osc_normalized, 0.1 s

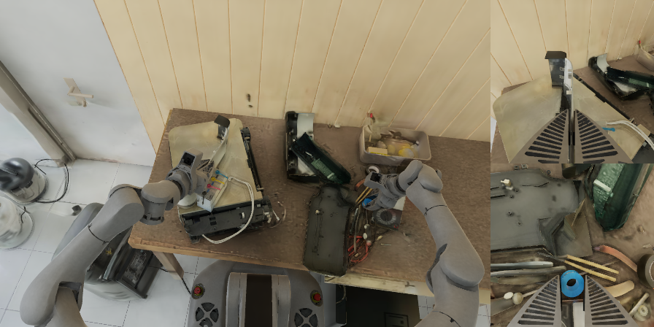R 609 -406 33, 15 14 -98, 93 -36 9, 35. L 599 189 284, 71 -27 -65, -38 -92 -4, 6. Camera 40 49 1277, 50 2 -87, 6 -100 1

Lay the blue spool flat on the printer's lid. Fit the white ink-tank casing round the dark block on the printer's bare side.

[0.004, 0.000, 0.059, 0.000, 0.000, 0.000, 0.58, 0.002, -0.002, 0.038, 0.000, 0.000, 0.000, 1.00]
